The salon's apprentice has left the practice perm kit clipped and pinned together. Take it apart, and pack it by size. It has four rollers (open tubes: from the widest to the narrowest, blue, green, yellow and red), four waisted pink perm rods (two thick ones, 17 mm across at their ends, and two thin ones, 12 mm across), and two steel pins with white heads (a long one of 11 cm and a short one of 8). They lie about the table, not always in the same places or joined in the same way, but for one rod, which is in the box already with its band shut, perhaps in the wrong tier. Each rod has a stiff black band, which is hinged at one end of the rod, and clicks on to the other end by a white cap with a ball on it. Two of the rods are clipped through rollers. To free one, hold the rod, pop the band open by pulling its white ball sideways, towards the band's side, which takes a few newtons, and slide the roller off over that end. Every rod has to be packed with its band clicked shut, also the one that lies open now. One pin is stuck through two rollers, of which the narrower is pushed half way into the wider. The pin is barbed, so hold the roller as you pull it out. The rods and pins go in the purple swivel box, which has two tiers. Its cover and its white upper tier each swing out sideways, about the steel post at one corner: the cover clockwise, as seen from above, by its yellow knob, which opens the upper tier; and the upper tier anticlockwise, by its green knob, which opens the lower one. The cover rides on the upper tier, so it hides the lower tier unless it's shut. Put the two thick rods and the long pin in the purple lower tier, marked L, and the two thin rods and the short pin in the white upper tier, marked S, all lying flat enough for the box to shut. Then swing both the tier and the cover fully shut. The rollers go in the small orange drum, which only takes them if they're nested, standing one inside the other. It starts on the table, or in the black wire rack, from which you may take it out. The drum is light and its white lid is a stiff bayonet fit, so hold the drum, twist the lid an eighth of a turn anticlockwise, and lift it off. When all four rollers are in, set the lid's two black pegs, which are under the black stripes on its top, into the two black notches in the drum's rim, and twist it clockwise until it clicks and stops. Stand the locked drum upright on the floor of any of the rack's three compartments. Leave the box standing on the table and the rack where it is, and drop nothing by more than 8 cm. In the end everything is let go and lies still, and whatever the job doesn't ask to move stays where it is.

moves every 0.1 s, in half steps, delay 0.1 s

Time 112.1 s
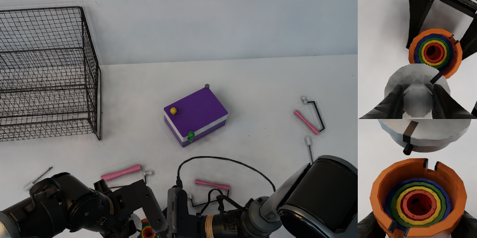C561 R482691284414551502502500600051 L475674284521598503537495407021

L511496487494510502490
L507494490496506500490
L506494492
L504494494
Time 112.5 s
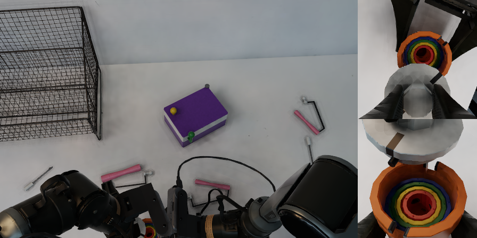C561 R482691284414551502502500600051 L476674284520598501534494406021

L504492494
L504494496
L504496496
hold
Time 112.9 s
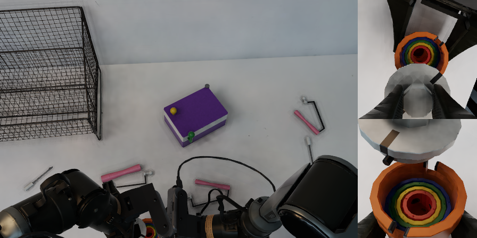C561 R482691284414551502502500600051 L476673283520598500533493406021

hold
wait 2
L510502503500496500490
L522506503500492500490
L530508504502488500490
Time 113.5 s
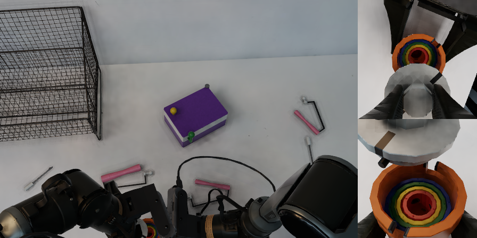C561 R482691284414551502502500600051 L477673283520598500533493406021

L532510506502486502490
L524512509504490500490
L515514513506492500490
L507514512506496498490
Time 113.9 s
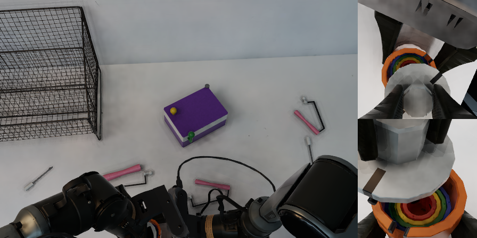C561 R482691284414551502502500600051 L482675282519598499538492408021

L503516510
L502516508
L500518506
L502516506
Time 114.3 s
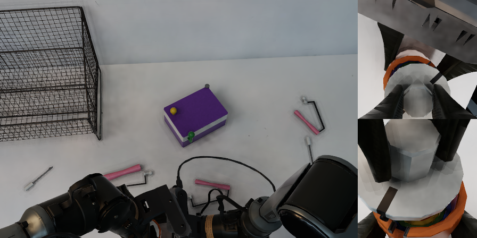C561 R482691284414551502502500600051 L482677283519598501539493408021

L502514506
L502516506
L502518506
L500518504504498496490
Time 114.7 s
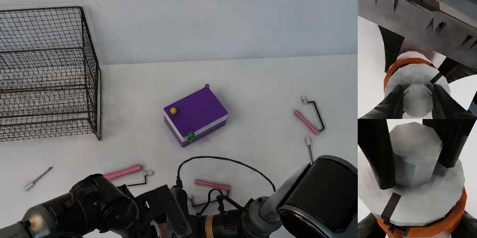C561 R482691284414551502502500600051 L483677283520598501539494408021

L498520504507498490490
L496520502509500486490
L494522500509498484490
L494516496511498485490
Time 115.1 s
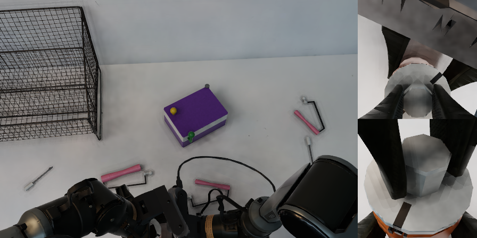C561 R482691283414551502502500600051 L483679284526596505538495408021

L494510496511498485490
L494508496511498487490
L492508498511498487490
L494508498509498490490
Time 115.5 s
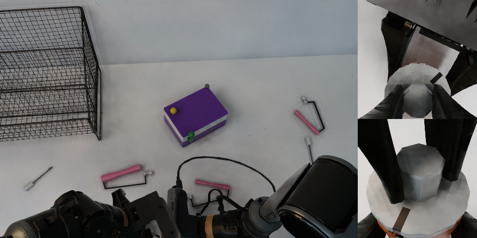C561 R482691283414551502502500600051 L483680284534593512538498408021

L494506498504498496490
L494506498
L494506498
L494506496
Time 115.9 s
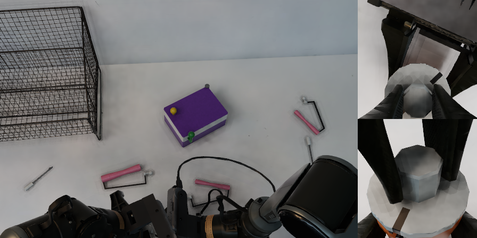C561 R482691283414551502502500600051 L483680284536593513538499407021

L494506498
L494506498
L494506498
L496504498
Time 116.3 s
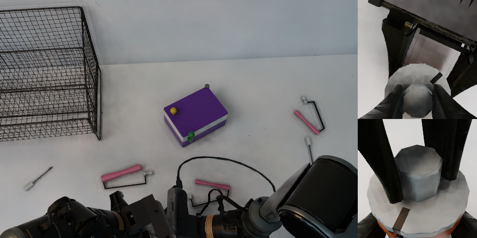C561 R482691283414551502502500600051 L483680284536592514538499408021

L496504498
L496504498
L496504498
L496504498
L496504498
L496504498
L496504498
L498504498
L498504498
L498502498
L498502498
L498502498500516502490
L500500498500530502490
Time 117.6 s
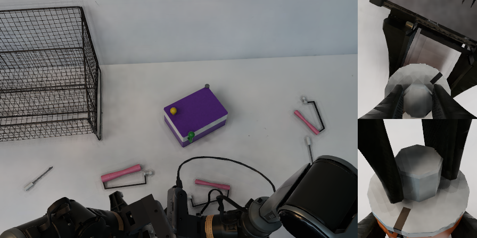C561 R482691283414551502502500600051 L483680284536592514538499407022

L500500498500546502490
L500500500500552502490
L502500498500558502490
L502500498500560502490
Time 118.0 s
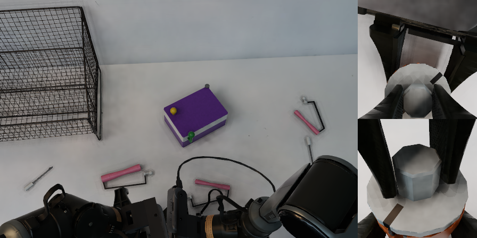C561 R482691283414551502502500600051 L483680284538592505514500401022

L500500498500560502490
L500500498500562502490
L500500498500562502490
L500500498500562500490
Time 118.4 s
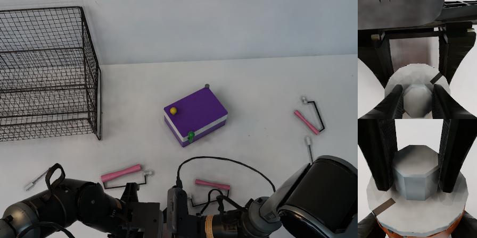C561 R482691283414551502502500600051 L483680283537593493482500402022

L500500496498558500490
L500500498498554500490
L500500498498536500490
L500500500500522500490
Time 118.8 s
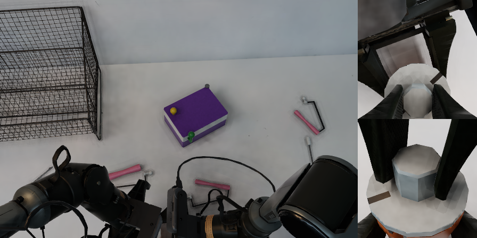C561 R482691283414551502502500600051 L483680283535592483458499409022

L500500500500512500490
L500500500500510500490
L500500500500510500490
L500500500500510500490
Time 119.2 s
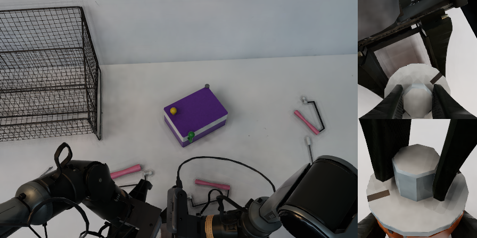C561 R482691283414551502502500600051 L483680283534592482457499410022

L500500500500508500490
L500500500502508500490
L500500498502506500490
L500500498502506500490
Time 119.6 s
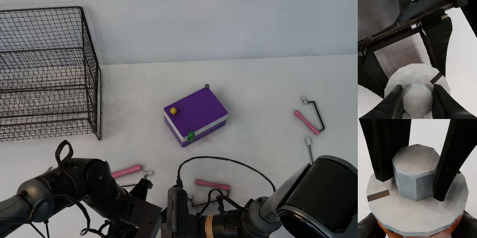C561 R482691284414551502503501600051 L483680283534592482456499410022

hold
R500500500502498500525
R500500500502498500525
R500500498502500500520
R504506496 L500500502496490502490
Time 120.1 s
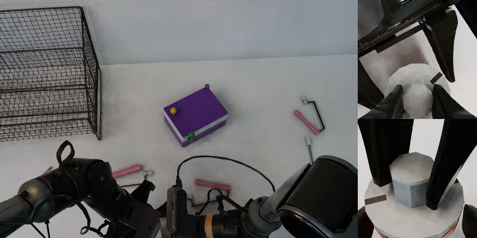C561 R482690284413549502502498600074 L483680283533592481448501415021

R506508498 L500500504496488502490
R506510498 L500500502496488500490
R506510498 L500500502498492500490
R526498497
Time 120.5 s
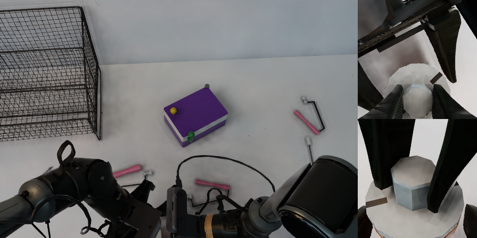C561 R482690284413549503502498600074 L483680283533592481451500413021

R548486497
R562472499 L500480502500494500490
R568466500 L500462500500492498490
R546464508504500500500 L500440502500492498490
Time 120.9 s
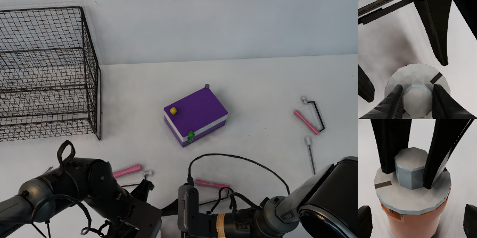C561 R490685284413549504503498600074 L482680282532593480454497411021

R523466515508502502500 L502420506504492496490
R505464526512506503500 L497418518510484495490
R498464534512508503500 L489424525512476493490
R495462564514516499460 L472428537514460495490
